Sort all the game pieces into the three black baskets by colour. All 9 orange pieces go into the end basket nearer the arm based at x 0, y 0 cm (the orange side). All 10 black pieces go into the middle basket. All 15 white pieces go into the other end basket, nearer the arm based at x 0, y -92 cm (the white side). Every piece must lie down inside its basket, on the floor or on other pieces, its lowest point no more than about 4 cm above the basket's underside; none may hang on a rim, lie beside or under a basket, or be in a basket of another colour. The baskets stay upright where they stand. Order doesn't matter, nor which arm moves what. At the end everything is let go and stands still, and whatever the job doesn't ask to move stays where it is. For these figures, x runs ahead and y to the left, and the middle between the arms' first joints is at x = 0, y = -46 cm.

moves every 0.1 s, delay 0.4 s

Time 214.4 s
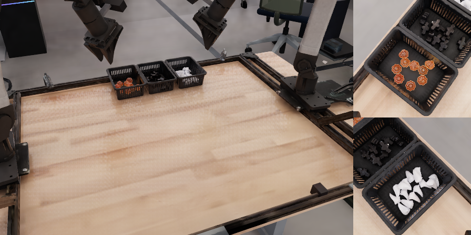C535 R530611515454587519540501592039 L446611486527587542584500446038

hold
hold
hold
hold
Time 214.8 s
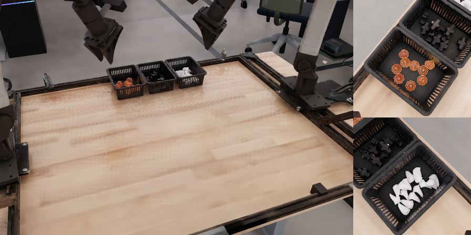C535 R530611515454587519540501592039 L446611486527587542584500446038

hold
hold
hold
hold
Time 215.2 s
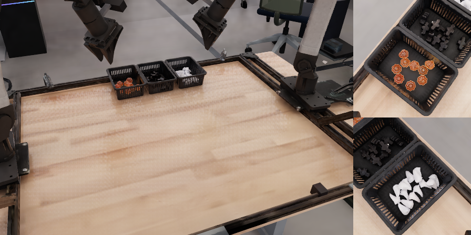C535 R530611515454587519540501592039 L446611486527587542584500446038

hold
hold
hold
hold
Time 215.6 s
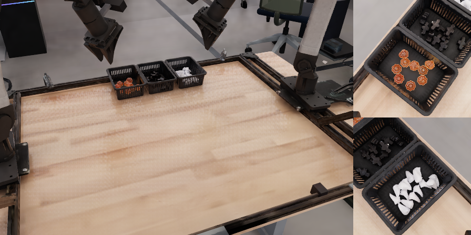C535 R530611515454587519540501592039 L446611486527587542584500446038

done
